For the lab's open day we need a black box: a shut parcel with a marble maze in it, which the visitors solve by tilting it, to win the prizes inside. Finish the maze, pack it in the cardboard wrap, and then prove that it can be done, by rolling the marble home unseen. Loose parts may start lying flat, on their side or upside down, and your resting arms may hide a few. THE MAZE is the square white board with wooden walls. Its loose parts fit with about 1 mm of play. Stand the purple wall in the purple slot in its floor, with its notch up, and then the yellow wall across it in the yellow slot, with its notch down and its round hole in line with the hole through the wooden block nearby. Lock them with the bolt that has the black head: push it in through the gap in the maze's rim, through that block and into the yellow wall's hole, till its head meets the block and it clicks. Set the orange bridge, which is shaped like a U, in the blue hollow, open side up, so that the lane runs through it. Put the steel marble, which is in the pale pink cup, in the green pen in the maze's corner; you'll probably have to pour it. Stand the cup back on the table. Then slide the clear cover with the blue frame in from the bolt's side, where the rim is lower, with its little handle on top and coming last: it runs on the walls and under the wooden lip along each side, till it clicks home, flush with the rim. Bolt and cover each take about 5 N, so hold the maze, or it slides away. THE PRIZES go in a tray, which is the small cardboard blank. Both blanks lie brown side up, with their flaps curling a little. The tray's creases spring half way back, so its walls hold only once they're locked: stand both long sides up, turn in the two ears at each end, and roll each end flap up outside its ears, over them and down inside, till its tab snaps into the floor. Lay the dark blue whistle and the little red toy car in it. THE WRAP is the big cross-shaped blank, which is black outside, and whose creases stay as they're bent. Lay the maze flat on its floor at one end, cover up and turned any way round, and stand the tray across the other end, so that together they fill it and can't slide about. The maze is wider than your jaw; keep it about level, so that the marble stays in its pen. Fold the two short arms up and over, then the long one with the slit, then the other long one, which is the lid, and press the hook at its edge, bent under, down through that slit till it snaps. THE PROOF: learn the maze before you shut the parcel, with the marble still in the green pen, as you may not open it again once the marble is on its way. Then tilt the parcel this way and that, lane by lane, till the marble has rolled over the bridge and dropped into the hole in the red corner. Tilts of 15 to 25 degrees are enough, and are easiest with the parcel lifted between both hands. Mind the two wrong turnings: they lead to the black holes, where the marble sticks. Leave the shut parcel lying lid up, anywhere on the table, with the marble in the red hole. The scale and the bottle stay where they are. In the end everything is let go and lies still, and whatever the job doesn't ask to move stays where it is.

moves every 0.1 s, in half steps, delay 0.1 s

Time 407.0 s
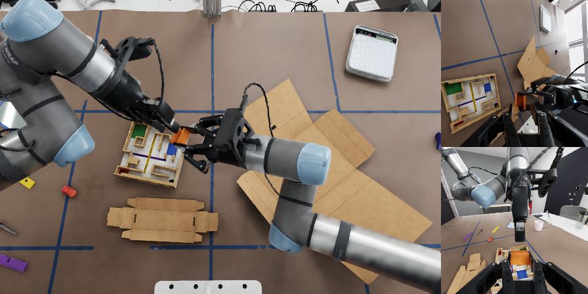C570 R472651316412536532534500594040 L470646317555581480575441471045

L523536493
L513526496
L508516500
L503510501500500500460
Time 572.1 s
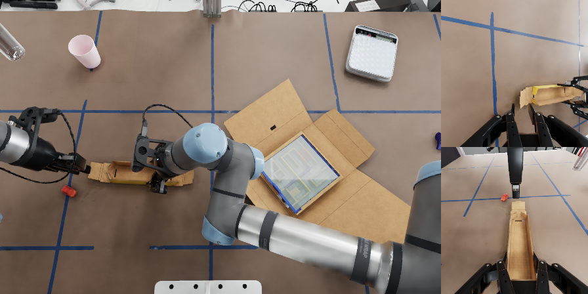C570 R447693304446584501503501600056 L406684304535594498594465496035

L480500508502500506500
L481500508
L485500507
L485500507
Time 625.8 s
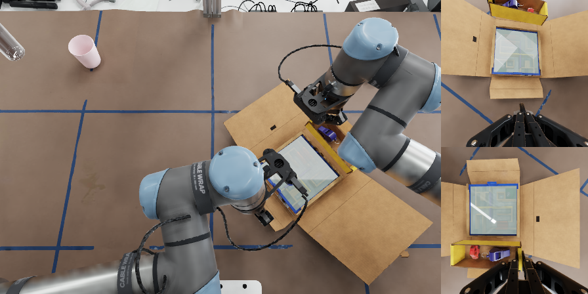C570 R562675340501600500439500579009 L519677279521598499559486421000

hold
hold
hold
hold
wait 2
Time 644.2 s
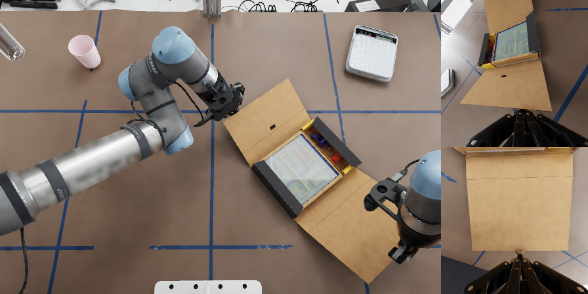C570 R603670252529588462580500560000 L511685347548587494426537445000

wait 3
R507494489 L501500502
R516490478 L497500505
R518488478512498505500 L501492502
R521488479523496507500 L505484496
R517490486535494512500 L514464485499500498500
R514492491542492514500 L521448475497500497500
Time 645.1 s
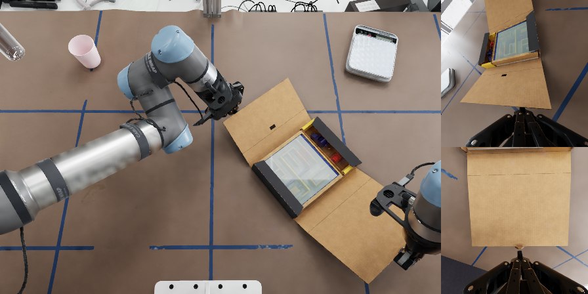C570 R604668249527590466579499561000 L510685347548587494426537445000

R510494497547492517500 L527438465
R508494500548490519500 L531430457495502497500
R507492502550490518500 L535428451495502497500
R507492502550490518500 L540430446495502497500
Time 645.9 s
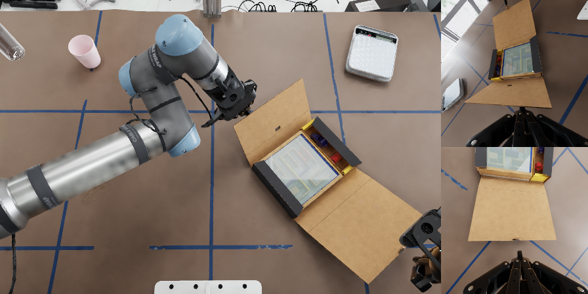C570 R607668249517599503575485564000 L517671339550586491426537444000

R507490502550490520500 L552460425494504495500
R505490503550490520500 L555466422494504495500
R505490503550490520500 L557474422494504495500
R508490504551490518500 L559482419494502495500
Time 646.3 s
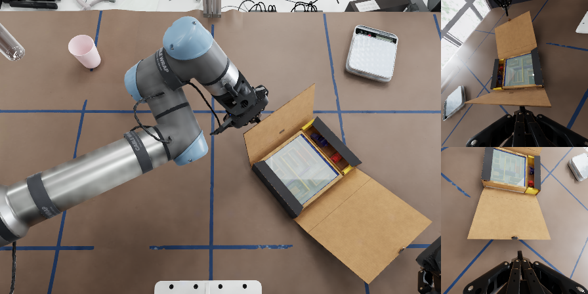C570 R608667249509597525575477563000 L523665331552585489426538444000

R507490502551490518500 L559492419492502496500
R505490503551488518500 L559500419492504496500
R505490503550488520500 L559512421492504494500
R503490501550486520500 L560522423492504494500
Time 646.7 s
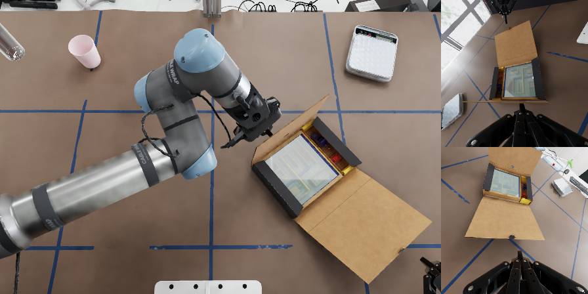C570 R610666249502589545574469559000 L529663322553584486426537444000

R498492501539488517500 L557536428492504494500
R496492499525490513500 L554546431492504494500
R496494499515494508500 L548558439492504496500
R497496499508496504500 L544566445494504495500
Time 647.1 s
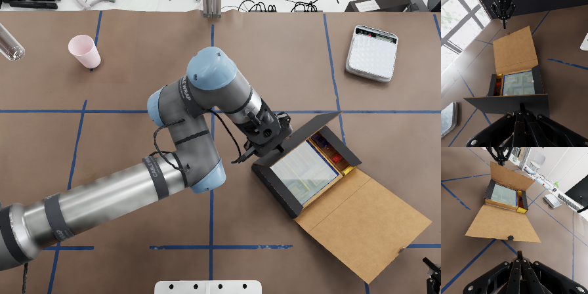C570 R610665249493579562574463556000 L536667313555582482426537444000

L536572453
L529576460
L522566470
L518556476
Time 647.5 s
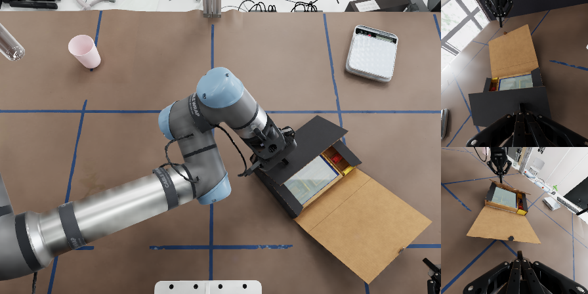C570 R610665249491577563574463556000 L541676307556581480426537444000

L512538484
L509524489
L508512491
L506506494
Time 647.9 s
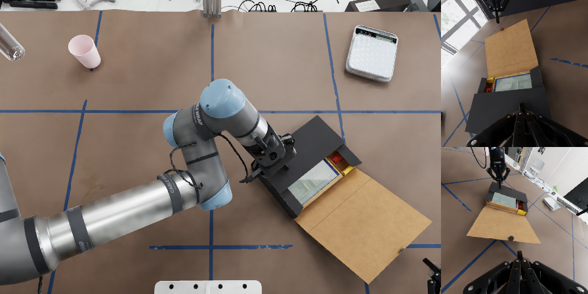C570 R610665249491577564574462556000 L542681306556580480426537444000

L505472496
L504440499
L488446537504496505540
L469464577507494510540
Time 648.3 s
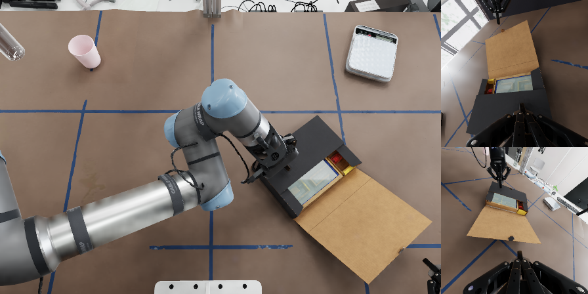C570 R610665249491577563574463556000 L543679305556580479426537444000

L451492618512492517540
L441514646515490521540
L436526664517490522540
L432534674518490524540
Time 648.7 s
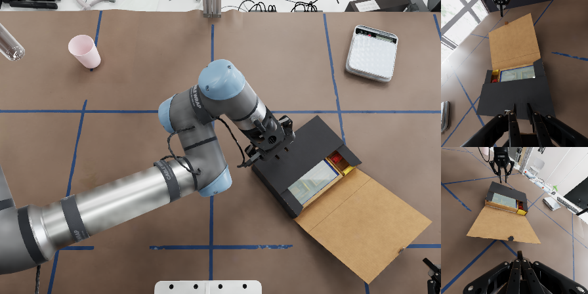C570 R610665249491577563574463556000 L538677317552584484425535444034

L448528636514492519540
L464518593510494514540
L479508555506496506537
L490502528503498503523
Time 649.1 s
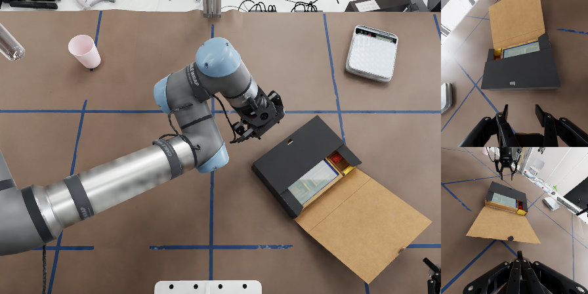C570 R610665249491577563574462556000 L531681334545589491424533443071

L496500514503500501510
L500498506500500500508
L501498504
hold
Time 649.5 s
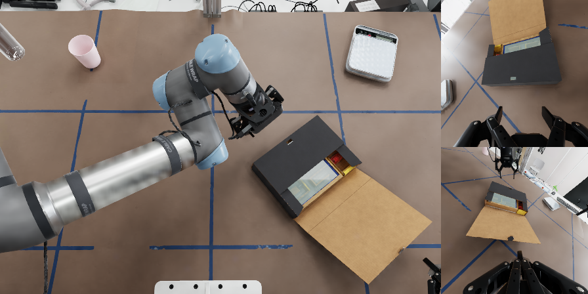C570 R610665249491577563574462556000 L530681336544589492424532443088

hold
hold
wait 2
R497504505
R497506509
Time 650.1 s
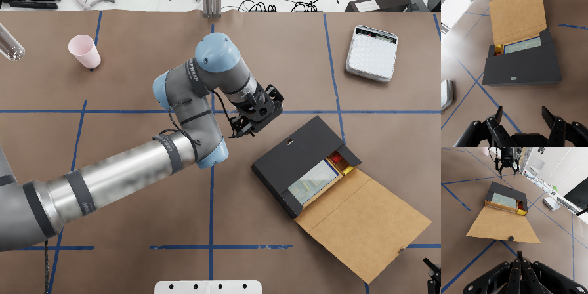C570 R610665249491577563574462556000 L530681336544589492425532443088

R496508514
R495510518
R493528531
R492544542
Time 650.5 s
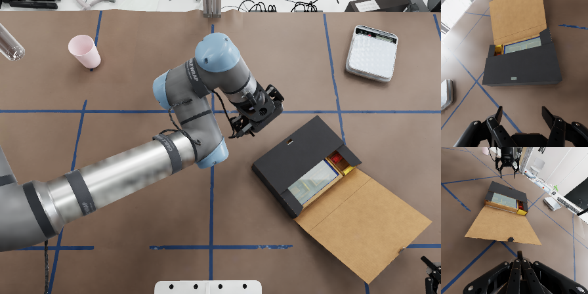C570 R609666251491577563574462556000 L530681336544589492425532443088

R491560553
R492570561
R492556549
R494538535
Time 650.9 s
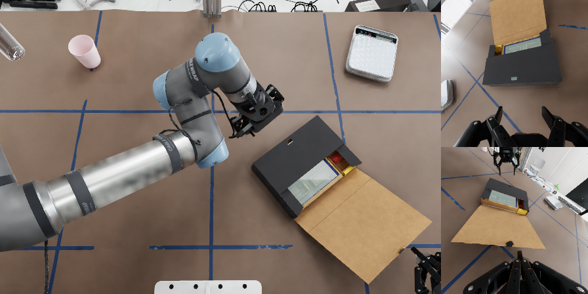C570 R609671255491577563574462556000 L530681336544589492425532443088

R493516525
R491500519
R483472526
R475446535
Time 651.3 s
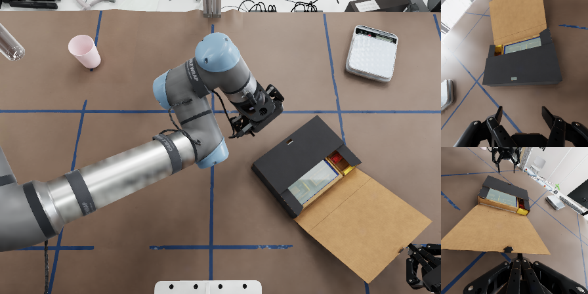C570 R608675260491577563574462556000 L530681336544589492425532443088

R466428544
R462416552
R460412559
R454412562
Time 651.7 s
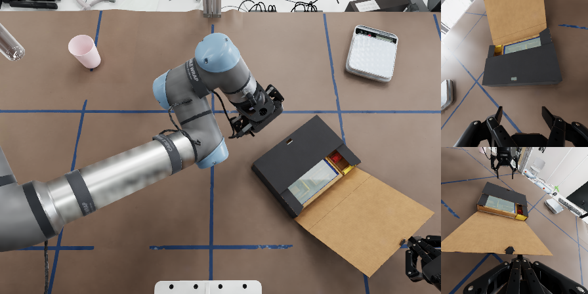C570 R604668264491577563574463556000 L530681336544589492425532443088

R452416567496500499500
R447422573493502498500
R441428575492502500500
R436434578490502501500
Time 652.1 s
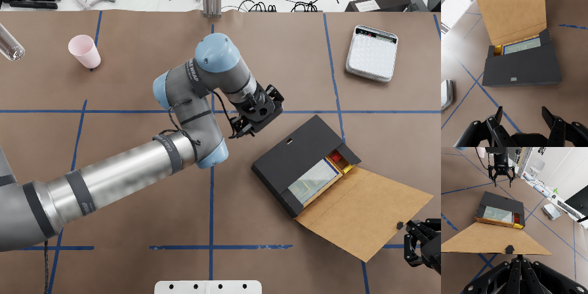C570 R598658272492578562574463556000 L530681336544589492425532443088

R433440581489502504500
R432444584485502507500
R430452586485502507500
R429460589483502507500
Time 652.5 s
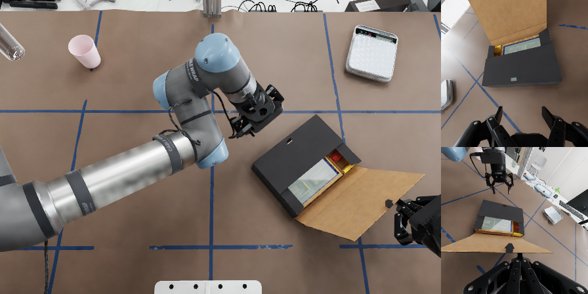C570 R591651282492581558575466557000 L530681336544589492425532443088

R426468592483502507500
R426474592482502510500
R427486594482502510500
R427494594480502510500
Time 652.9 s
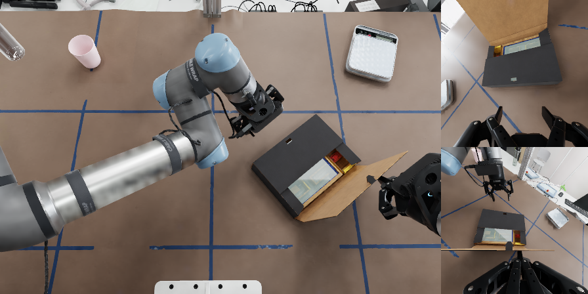C570 R582647292490584553576473559000 L530681336544589492425532443088

R426506592480502510500
R426514592478502511500
R427524590478502511500
R429532589478502511500
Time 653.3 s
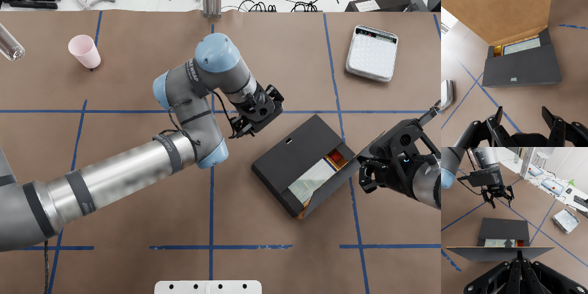C570 R573648303487588545578481560000 L530681336544589492425532443088

R432542586478502511500
R435552581478502511500
R438562578478502511500
R441570573480502510500
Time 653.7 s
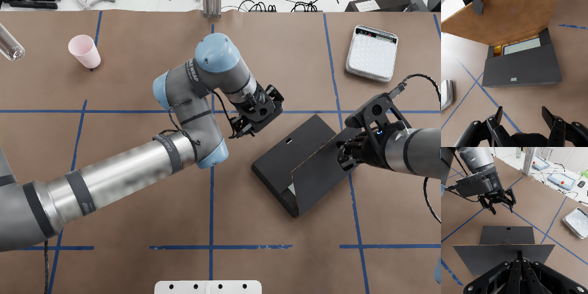C570 R565653313483591537579490561000 L530681336544589492425532443088

R446578569481502508500
R449582564483500505500
R456582555487500504500
R463580549490500501500
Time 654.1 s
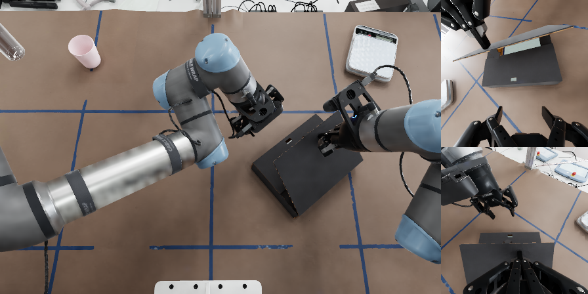C570 R558662321480593530579497561000 L530681336544589492425532443088

R467576544494500502500
R472574538
R480554529
R487536519
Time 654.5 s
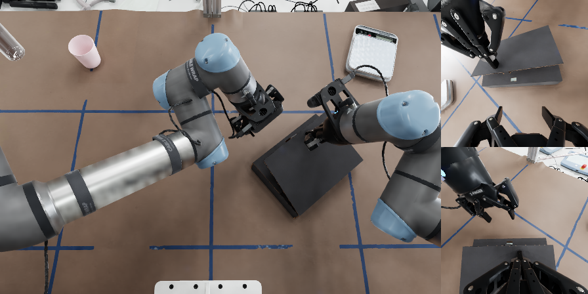C570 R554672327479594527579500561000 L530681336544589492425532443088

R492522509
R495510504
R498506501
hold
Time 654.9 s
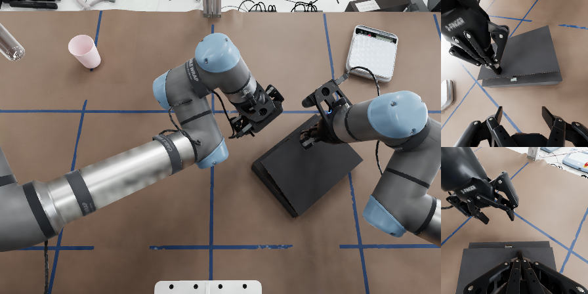C570 R553675328479594527579500561000 L530681336544589492425532443088

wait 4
R499502503
R499508503
R497512505
R495518506
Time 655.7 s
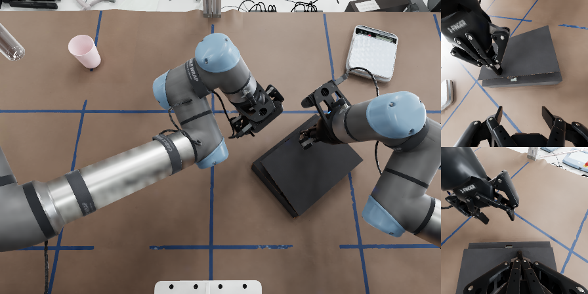C570 R553676328479594527579500561000 L530681336544589492425532443088

R494520508
R494522508500498500500
R494522508
R494522508
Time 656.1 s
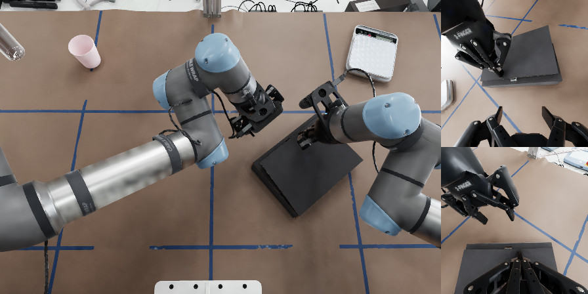C570 R552678329479594527579500561000 L530681336544589492425532443088

R494522506
R494522506500498500500
R495516506
R497512503
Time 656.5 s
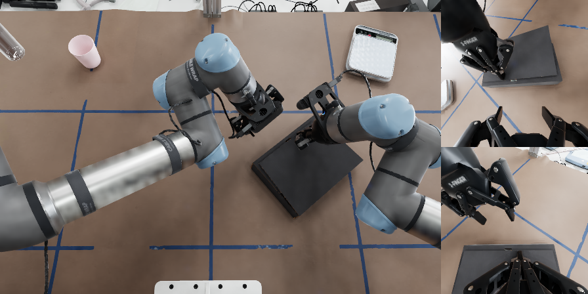C570 R552681330479594527579500562000 L530681336544589492425532443088

R497506503
R499504503
hold
hold
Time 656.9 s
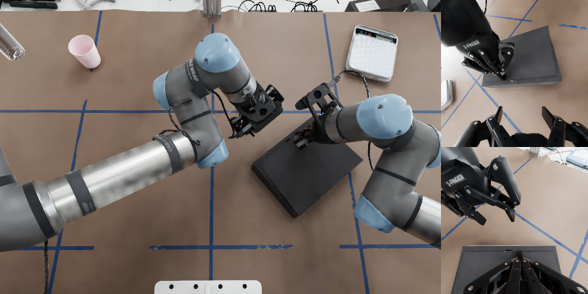C570 R551681330478594527579500562000 L530681336544589492425532443088

hold
R502504499
R502504499
R502504499
R502504499
R502504499
R502504499
R502504499
R502504499
R502488499
R502474499
R502458499
R503446501
R522456462503500501500 L511508496505498503500
R541470422 L525518492508494506500
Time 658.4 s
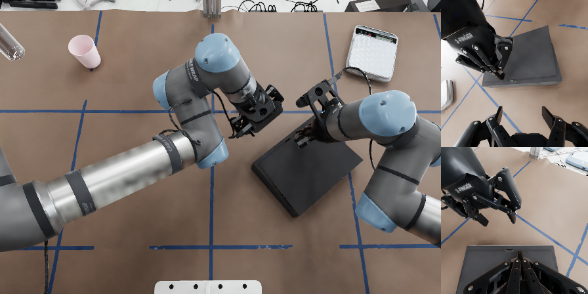C570 R551677330478594527578500562000 L530681336544589492425532443088

R557484386505500503500 L537528491511492509500
R568494360506500505500 L548534487514490510500
R572498348508500506500 L539528490511492509500
R575498343508500506500 L527520492508494506500
